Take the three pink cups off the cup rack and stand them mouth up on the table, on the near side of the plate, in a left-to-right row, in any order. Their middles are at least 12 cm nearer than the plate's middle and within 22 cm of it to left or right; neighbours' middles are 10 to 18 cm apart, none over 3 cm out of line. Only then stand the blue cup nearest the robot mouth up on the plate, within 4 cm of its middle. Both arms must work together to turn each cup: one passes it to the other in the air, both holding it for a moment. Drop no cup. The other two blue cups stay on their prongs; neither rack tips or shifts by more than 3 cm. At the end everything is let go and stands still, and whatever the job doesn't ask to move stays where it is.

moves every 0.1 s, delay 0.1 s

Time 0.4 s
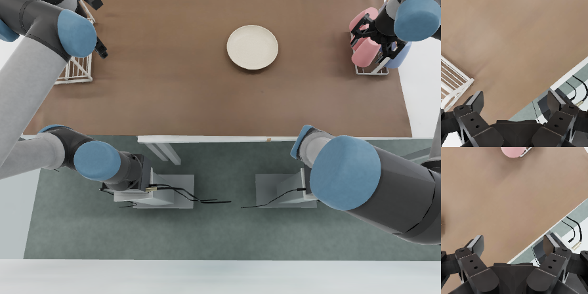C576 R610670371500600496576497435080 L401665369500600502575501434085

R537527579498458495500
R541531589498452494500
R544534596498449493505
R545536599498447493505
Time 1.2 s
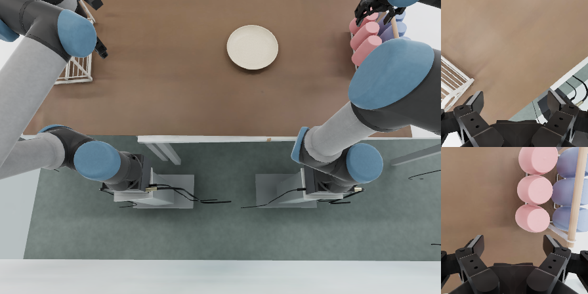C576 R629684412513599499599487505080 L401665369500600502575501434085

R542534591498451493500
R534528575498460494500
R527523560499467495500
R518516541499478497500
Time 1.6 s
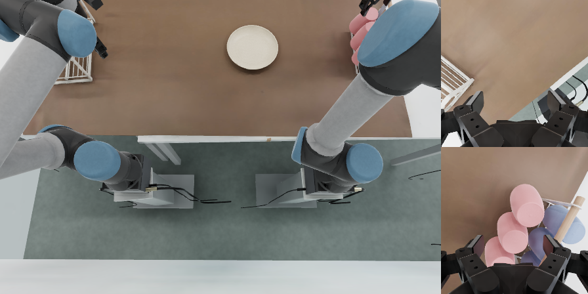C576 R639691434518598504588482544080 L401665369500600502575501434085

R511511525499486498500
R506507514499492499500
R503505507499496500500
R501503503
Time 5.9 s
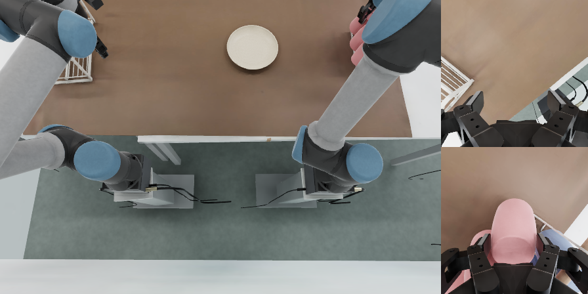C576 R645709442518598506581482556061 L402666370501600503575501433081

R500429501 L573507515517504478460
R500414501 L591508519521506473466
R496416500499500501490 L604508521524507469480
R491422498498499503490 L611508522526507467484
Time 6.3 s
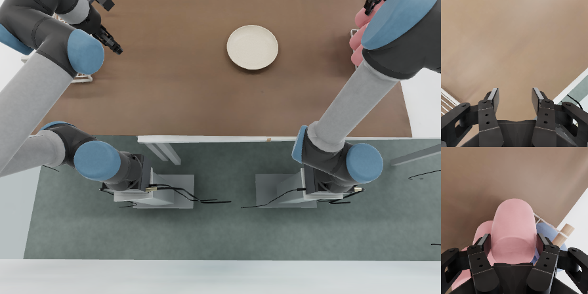C576 R645696441517598506581482556061 L417667374517597515572498431043

R471441490493497512490 L614508522527507466489
R452458483489495521490 L615508521527507466500
R428473474483493531490 L616508520527508465500
R411482467479491539490 L615508520527508465500
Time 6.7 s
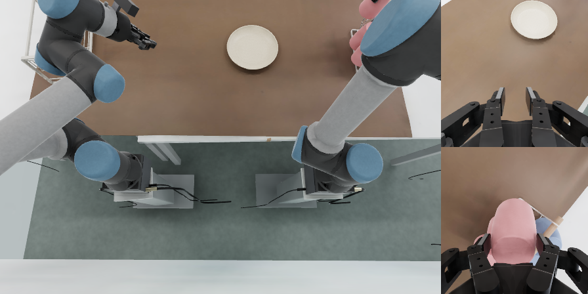C576 R639681439509600501581493559061 L445669380543583534567495426029

R399487462476490544490 L615508519527508465500
R393490460474489547490 L615508519527508465500
R390492459473489549490 L618508520528508464500
R389492459473489550490 L621508520529508463500
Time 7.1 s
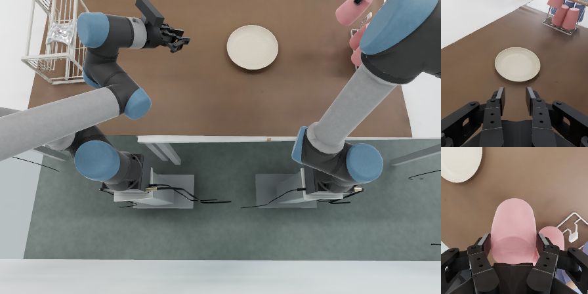C576 R617678429475595480571532563060 L470671386565561546561495421029

R388492459473489550490 L622509520529508462500
R389492459473489550490 L624510520530508461500
R389492459473489550490 L614510518527508464500
R390492459472489549490 L603511515525507467500
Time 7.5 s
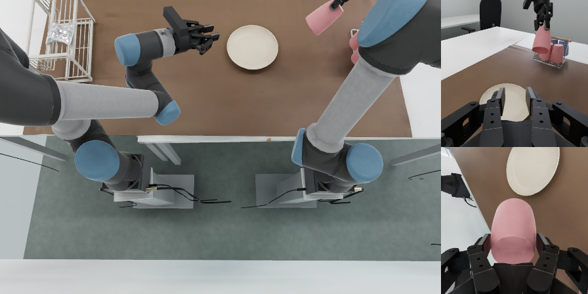C576 R590677418443570456544570556060 L495672391579533551555497417029

R395493461473490547490 L578511510519505474500
R400493464474490545490 L552510506513504482500
R416495470478492538490 L530507503508502490500
R431496476482493532490 L516504502504501494500
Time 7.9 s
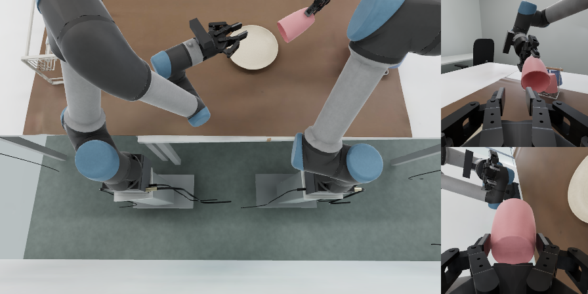C576 R564675408428531438506592539060 L516674394586505551551499414029

R452498485488496522490 L508502501502500497500
R469499491493497514490 L504501501
R482500496496498508490 L502500500
R490501499498499504490
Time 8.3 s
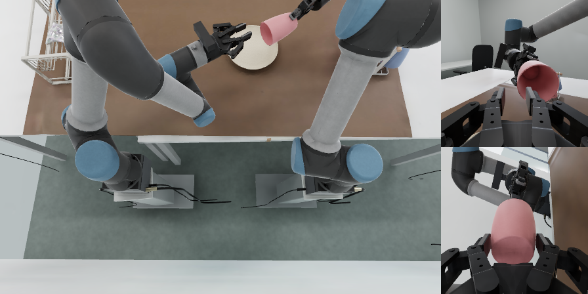C576 R551674403426507433485595527060 L518674395586500550550500414029

R495501501
R497501501
R498501502
R499501502
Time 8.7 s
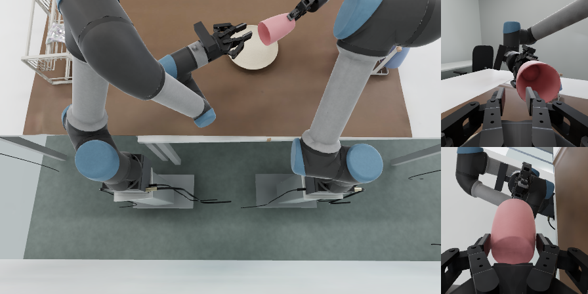C576 R550674402427505432482595526060 L519674395586500550550500414029

hold
hold
hold
hold
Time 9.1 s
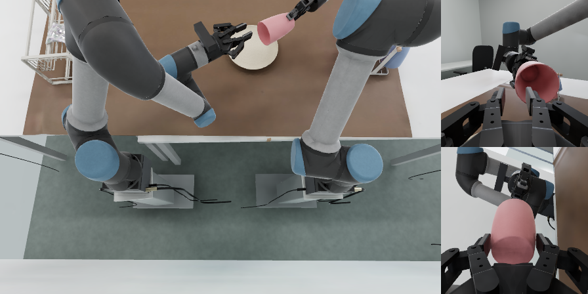C576 R549674403427505432482595526060 L519674395586500550550500414029

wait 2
L503500501
L506500502
L516500508500501501500
L526500513
L531500516
L534500518
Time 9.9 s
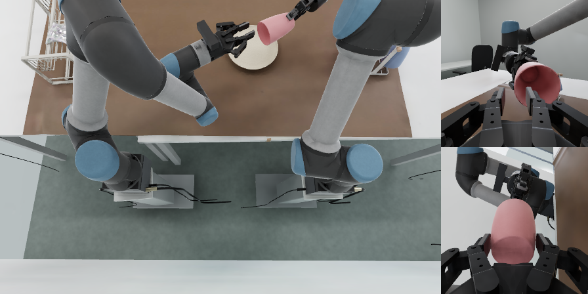C576 R549674403427505432482595526060 L522674396587500550550500413029

L528501516
L522501512
L514501508
L509501505
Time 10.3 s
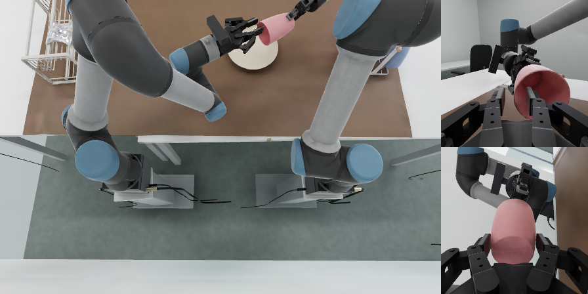C576 R549674403427505432482595526060 L529674400587501550550500413029

L505501503501500500471
L503501501501500500471
L502501501501500500471
hold
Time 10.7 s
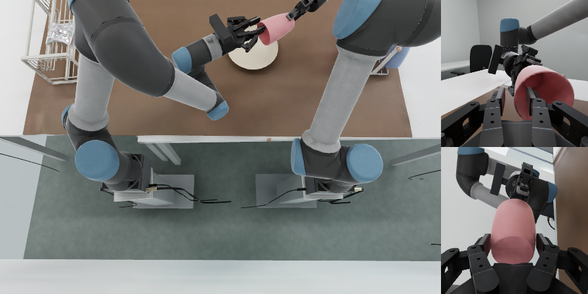C576 R549674403427505432482595526060 L530674401587500550550500413025

L501500500500500500479
L500500500500500500493
L500500500500500500494
L500500500500500500494
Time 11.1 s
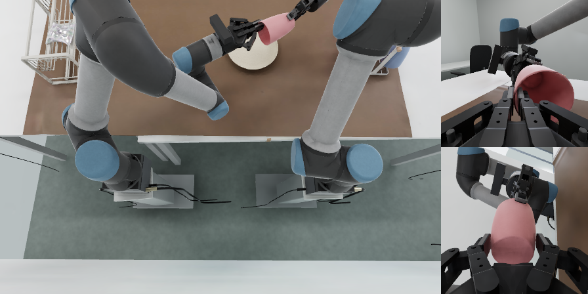C576 R550674403427505432482595526060 L530674401587500550550501413006

R500500500500500500518 L500500500500500500494
R500500500500500500518
R506500503500500500518
R512500507500500500518
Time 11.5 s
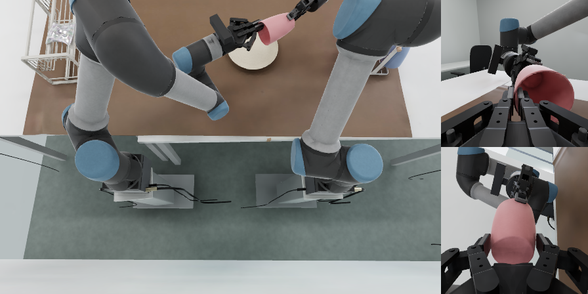C576 R550674403427505432482595526063 L530674401587500550550501413006

R524501513501500498512 L499500500499500501494
R535503518502500497500 L498501499
R552508522506501488500 L492506497494500510495
R566513524510502479500 L486510495490500517495
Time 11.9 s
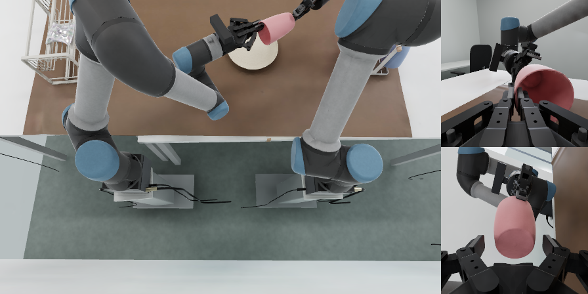C576 R554674405427506432483595527078 L530675401587501550550501413005

R581519526516503467500 L477518491484500529495
R592523526521504458500 L469524488478500538495
R600525527524504451500 L462529486474500545495
R605527527526505447500 L456532484472499550495
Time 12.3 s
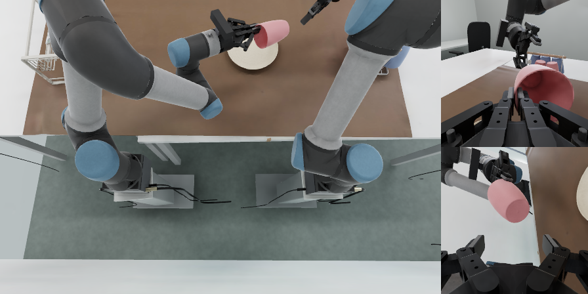C576 R572678410430531435505592538078 L527678400584525548550500413005

R608527527527505445500 L453534482470499552495
R609527527528506444500 L450534481470500554495
R610526527528506444500 L448540480469500556495
R610525528528506444500 L446545479468500558495
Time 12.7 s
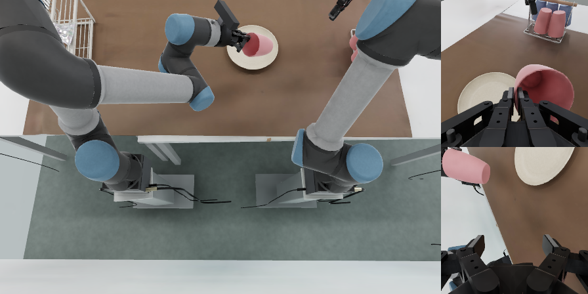C576 R597685417452571449544570556078 L518687396566565538550500413005

R609524527528506445500 L446552479468500557495
R607523526527505447500 L446559479468500557495
R594519523524505453500 L451557481472500550495
R582516519521504459500 L458553484476500542495
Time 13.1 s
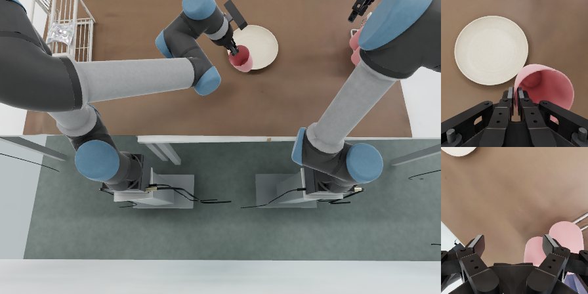C576 R622692423489595470569529566078 L508699392531593518550500413005

R560510514516503470500 L470540489483500529495
R542507509511502479500 L481529493489499519495
R525504505507502488500 L489518497494499511495
R514502503503501493500 L494510499497500506495
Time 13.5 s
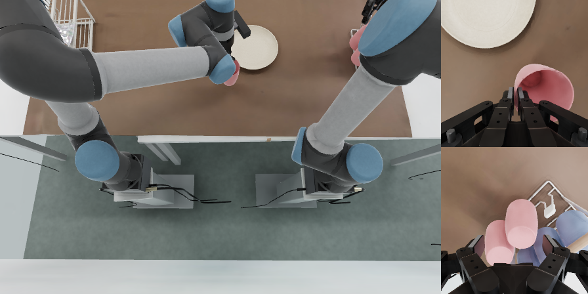C576 R638695427515598484575499566078 L500709389503600502550500413005

R507502501502501497500 L497505500499500503495
R504501501 L498502500
R502501500
hold
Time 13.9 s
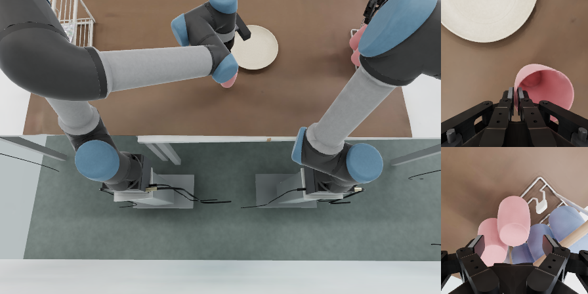C576 R641695428519597487575494566078 L499711388500600500550500413005

hold
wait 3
R500503501498502499500 L500502500
R500506501496504498500 L500504500
R502517499495505498500 L499512500499500498495
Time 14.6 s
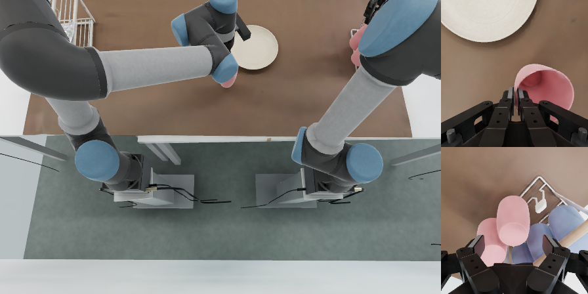C576 R641695428519597486576494565078 L499711388500600500550501413005

R503528498495506497500 L499519500498500498495
R505537496496504498500 L498523500497500497495
R507544494497503499500 L497525500497500497495
R506541494 L497521500498500498495
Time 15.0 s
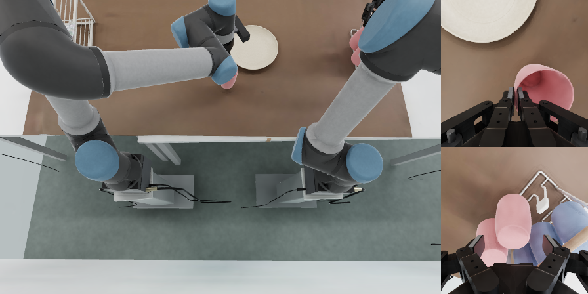C576 R642701427521596482578494562078 L499715389501600499550499413005

R506536494 L497516500
R504526496 L498511500
R502517497 L498507500
R501511498500500500460 L499504500499499500524
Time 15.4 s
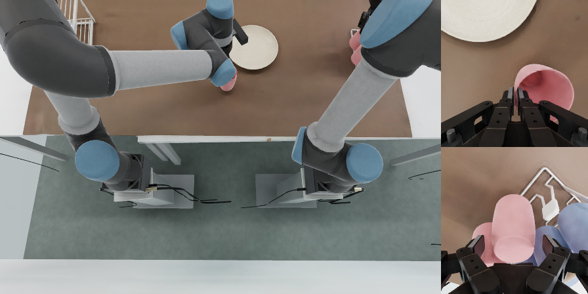C576 R644709426521596481579495561078 L498719389502600498550497413005

R501507499500499500460 L499503500499499500524
R500506500500499500460 L499502500499499500524
R500504500499499500460 L499501500500500500524
R500503500499500500460 L499501500500500500519
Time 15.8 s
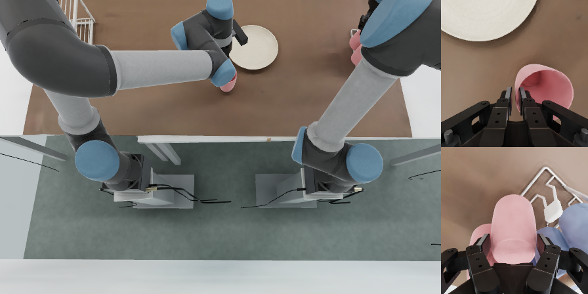C576 R644710426521596482579494561062 L498719389502600498550497413017

R499501499499500500460 L500500500500500500505
R499501499499500500460
R499501499499500500460
hold
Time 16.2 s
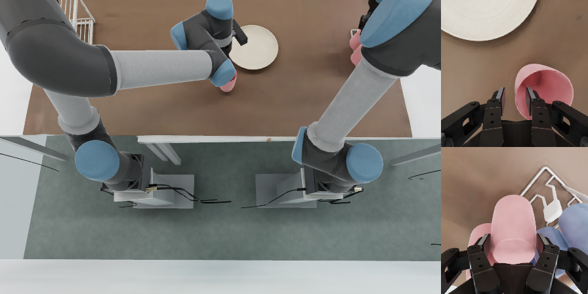C576 R644710426521596482579494561060 L498720389502600497550497414029

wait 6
R498496500 L500496500
R498492500 L500492500
R498471501 L500478500
R498450502 L501465500
R499428503 L503455501503500495500
R499413503 L506450502506500490500
